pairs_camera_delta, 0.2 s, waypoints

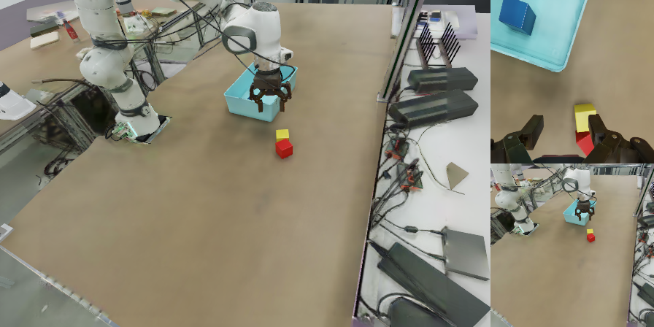R 102 -206 975, 13 66 74, 98 1 -19, 64. Camera 734, -11 -65 -75

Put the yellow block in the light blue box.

position x=+35 y=+61 z=+1 rotation rx=-0.1 ry=-4.6 rz=-3.6 grip=-1
